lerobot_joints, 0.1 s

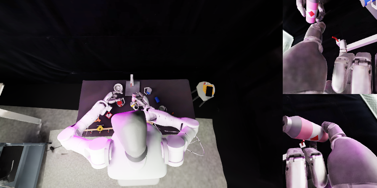R joints 46 -41 9 110 -6 -39 31, 426 20 249, 32 88 36, -83 8 54, 29, tips -42 -78 194, -40 -121 199, -24 -81 96, -2 -80 90, 17 -88 80. L joints 47 -65 18 96 -43 -8 20, 445 137 182, 2 -99 -11, 96 5 -27, 50, tips -47 68 189, -46 133 195, -24 86 93, -4 87 86, 15 92 76. Camera 41 -14 1267, 36 -2 -93, -3 -100 2
{"right_j1.pos": 46.2, "right_j2.pos": -41.3, "right_j3.pos": 9.1, "right_j4.pos": 109.6, "right_j5.pos": -6.4, "right_j6.pos": -39.5, "right_j7.pos": 31.3, "right_grip.pos": 31, "right_thumb_x.pos": -41.8, "right_thumb_y.pos": -77.9, "right_thumb_z.pos": 194.1, "right_index_x.pos": -39.9, "right_index_y.pos": -121.2, "right_index_z.pos": 199.3, "right_middle_x.pos": -23.6, "right_middle_y.pos": -80.9, "right_middle_z.pos": 96.2, "right_ring_x.pos": -1.9, "right_ring_y.pos": -80.3, "right_ring_z.pos": 89.5, "right_little_x.pos": 17.0, "right_little_y.pos": -87.6, "right_little_z.pos": 80.3, "left_j1.pos": 46.5, "left_j2.pos": -64.7, "left_j3.pos": 18.0, "left_j4.pos": 95.6, "left_j5.pos": -43.4, "left_j6.pos": -8.4, "left_j7.pos": 20.1, "left_grip.pos": 53, "left_thumb_x.pos": -47.1, "left_thumb_y.pos": 67.8, "left_thumb_z.pos": 188.6, "left_index_x.pos": -46.3, "left_index_y.pos": 132.9, "left_index_z.pos": 194.5, "left_middle_x.pos": -24.1, "left_middle_y.pos": 86.5, "left_middle_z.pos": 93.1, "left_ring_x.pos": -4.5, "left_ring_y.pos": 86.7, "left_ring_z.pos": 86.1, "left_little_x.pos": 14.6, "left_little_y.pos": 91.8, "left_little_z.pos": 75.9}

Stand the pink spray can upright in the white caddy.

{"right_j1.pos": 44.7, "right_j2.pos": -38.0, "right_j3.pos": 10.3, "right_j4.pos": 109.2, "right_j5.pos": -5.8, "right_j6.pos": -42.4, "right_j7.pos": 32.0, "right_grip.pos": 0, "right_thumb_x.pos": -42.2, "right_thumb_y.pos": -77.2, "right_thumb_z.pos": 194.3, "right_index_x.pos": -39.6, "right_index_y.pos": -120.6, "right_index_z.pos": 199.1, "right_middle_x.pos": -23.6, "right_middle_y.pos": -80.8, "right_middle_z.pos": 96.2, "right_ring_x.pos": -1.9, "right_ring_y.pos": -80.4, "right_ring_z.pos": 89.5, "right_little_x.pos": 17.0, "right_little_y.pos": -87.7, "right_little_z.pos": 80.3, "left_j1.pos": 39.3, "left_j2.pos": -64.6, "left_j3.pos": 19.0, "left_j4.pos": 101.5, "left_j5.pos": -30.0, "left_j6.pos": -13.2, "left_j7.pos": 24.4, "left_grip.pos": 56, "left_thumb_x.pos": -46.8, "left_thumb_y.pos": 68.5, "left_thumb_z.pos": 188.6, "left_index_x.pos": -46.2, "left_index_y.pos": 132.7, "left_index_z.pos": 194.5, "left_middle_x.pos": -24.1, "left_middle_y.pos": 86.5, "left_middle_z.pos": 93.1, "left_ring_x.pos": -4.4, "left_ring_y.pos": 86.6, "left_ring_z.pos": 86.1, "left_little_x.pos": 14.6, "left_little_y.pos": 91.8, "left_little_z.pos": 75.9}
